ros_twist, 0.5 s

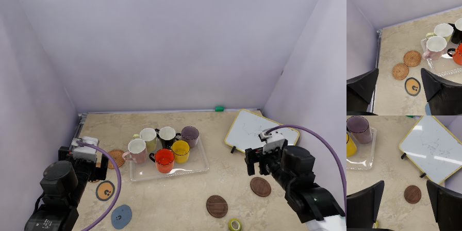R 289 -289 252, 90 4 -43, 14 -97 20, 84. L 287 304 285, 96 2 -27, -6 -96 -28, 83. Camera -50 45 837, 69 -4 -73, -5 -100 1

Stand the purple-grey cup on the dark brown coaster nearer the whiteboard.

right_twist: {linear: {x: 0.189, y: 0.145, z: -0.092}, angular: {x: -0.16, y: 0.27, z: 0.75}}
right_gripper: {position: 0.061}
left_twist: {linear: {x: 0.042, y: -0.181, z: -0.108}, angular: {x: 0.73, y: 0.68, z: -1.12}}
left_gripper: {position: 0.059}
